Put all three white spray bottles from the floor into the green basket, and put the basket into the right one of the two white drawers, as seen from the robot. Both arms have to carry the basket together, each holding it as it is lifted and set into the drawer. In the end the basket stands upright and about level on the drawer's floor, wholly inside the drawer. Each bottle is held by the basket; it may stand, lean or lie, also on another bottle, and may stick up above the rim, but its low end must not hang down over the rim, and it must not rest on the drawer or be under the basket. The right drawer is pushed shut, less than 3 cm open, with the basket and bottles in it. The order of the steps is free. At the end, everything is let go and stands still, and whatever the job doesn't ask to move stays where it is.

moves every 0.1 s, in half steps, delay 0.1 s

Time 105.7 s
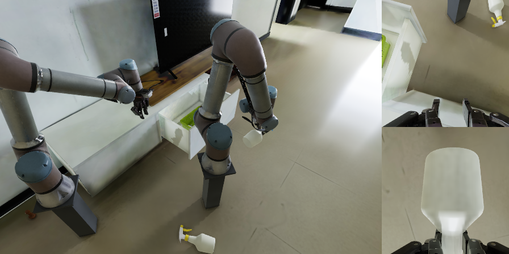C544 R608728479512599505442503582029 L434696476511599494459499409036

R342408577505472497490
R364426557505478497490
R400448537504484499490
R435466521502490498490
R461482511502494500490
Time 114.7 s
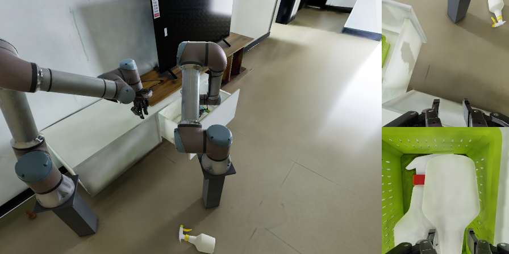C544 R513769563512598513424501565047 L434696476511599494459499409036

R500452502
R500450502
R500450502
R500462502
R500472500
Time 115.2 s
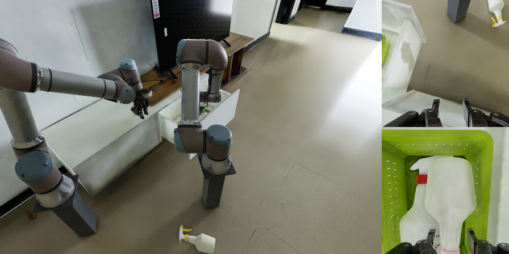C544 R513763563512598512424501565047 L434696476511599494459499409036

R500484500
R500490500
R500494500
R500494502
R500496502
R500496502
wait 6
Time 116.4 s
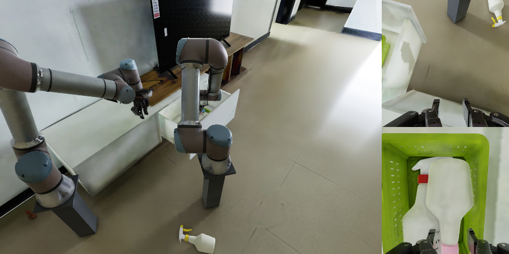C544 R513761563512598513424501565047 L434696476511599494459499409036

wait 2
R494492491500496500500
R472468464498490500500
R441434424496478501500
R409398372493464503500
R383370318491452504500
R405394342491458503500
R397388304491452503500
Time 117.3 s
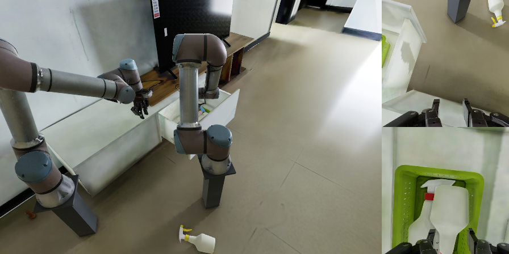C544 R503749550510599512416502554047 L434696476511599494459499409036

R399392270489448504500
R421416311491458503500
R424420279491452504500
R435432265491450503500
R451450310493460503500
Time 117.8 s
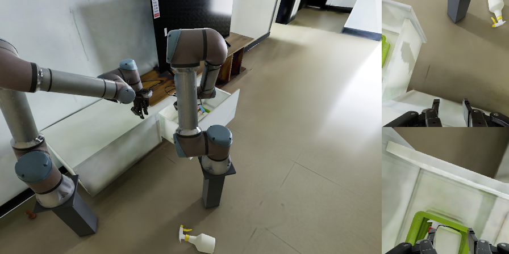C544 R489734520506599510405502532047 L434696476511599494459499409036

R460458306493460503500
R471470324493464503500
R478480354493470503500
R487488394496478501500
R492496433496486501500
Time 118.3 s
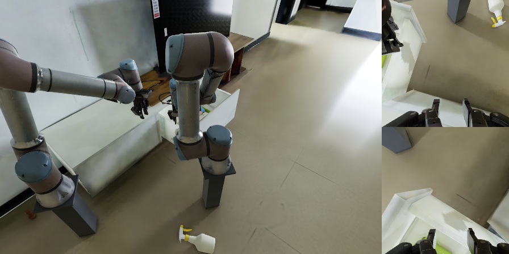C544 R483727493503600507401502513047 L434696476511599494459499409036

R496498465498494500500
R499500482
R499502492
R501502494
hold
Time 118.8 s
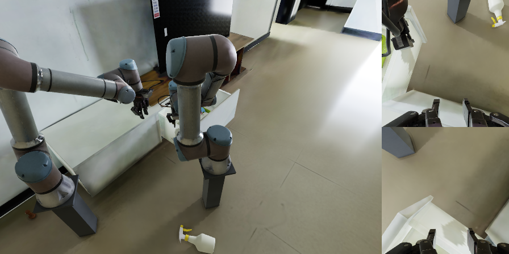C544 R482727487502600506400502509047 L434696476511599494459499409036

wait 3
R491506492500496500500
R471520470498488502500
R441540434496474501500
R411564388494460501500
R389586340490446500500
R383600292488434500500
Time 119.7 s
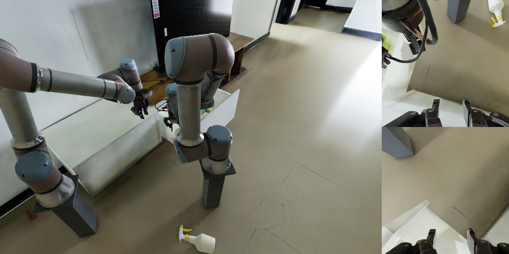C544 R476731479501600505400501499047 L434696476511599494459499409036

R409580327490446500500
R423584299490442500500
R443584278490438500500
R462586251488432498500
R479568301490444498500
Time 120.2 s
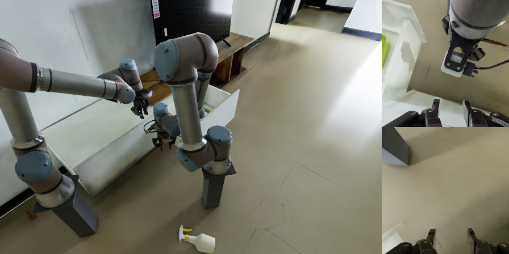C544 R462744450501600500405501469047 L434696476511599494459499409036

R500562301491444496500
R517554316491448496500
R526548332492452497500
R527536365494462497500
R523524409496474497500
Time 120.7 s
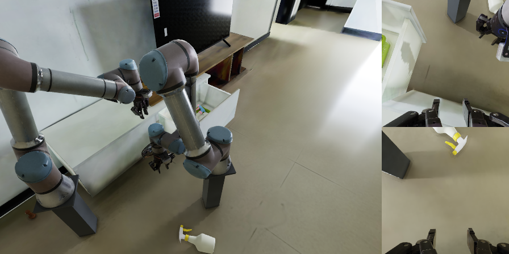C544 R461753420503600496418500443047 L434696476511599494459499409036

R514514446498484500500
R509508471498492500500
R504504487
R501502494
hold
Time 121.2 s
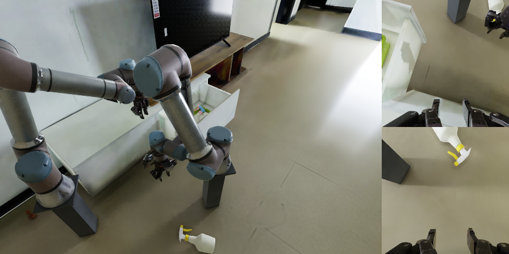C544 R463756411504600495423500436047 L434696476511599494459499409036

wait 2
R499506492
R495516473498492500500
R490534443498484498500
R491556407496474497500
R496578367497466495500
R512602333495458495500
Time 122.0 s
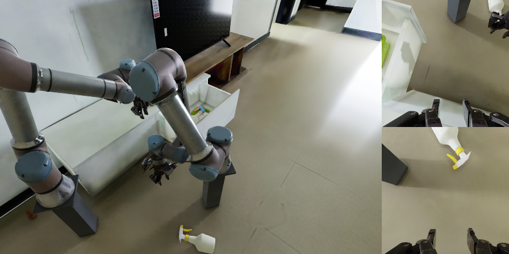C544 R463759405505600494427499431047 L434696476511599494459499409036

R535622305495452493500
R567640287495446493500
R565612333495458495500
R593620334497456493500
R622626341497456493500
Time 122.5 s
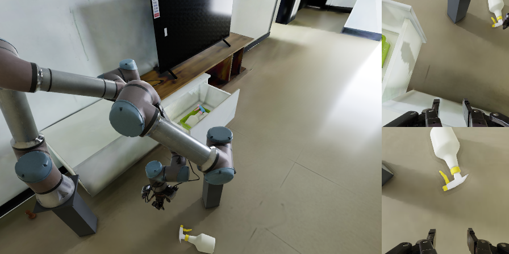C544 R468776378509599493446499416047 L434696476511599494459499409036

R650636344497452491500
R627608383499462494500
R638606399499464494500
R639596419499466494500
R633588437501470494500
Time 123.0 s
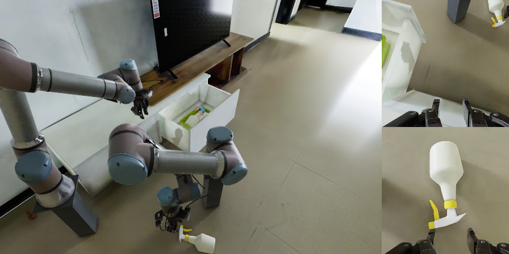C544 R486794357514599495465500406047 L434696476511599494459499409036

R610570453501476496500
R576548471500484498500
R546528484500490498500
R524514492
R513508496
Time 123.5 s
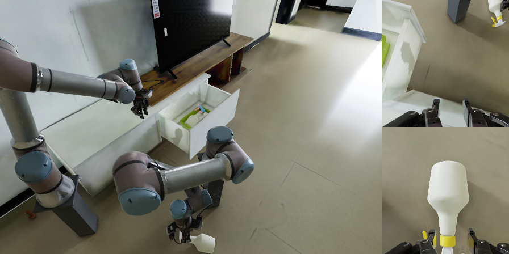C544 R501803350517599497476501403047 L434696476511599494459499409036

R506504499
hold
hold
hold
hold
R502512500500502500513
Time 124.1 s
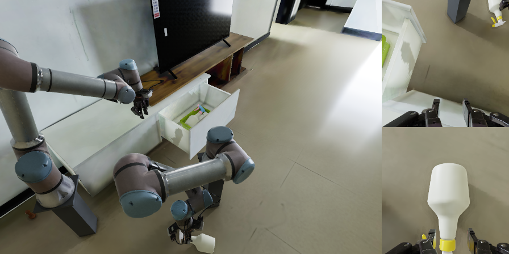C544 R502804350517598497477501403047 L434696476511599494459499409036

R506522503500504500513
R508532503500504500513
R508536503500504500513
R508536503500504500505
R506534501
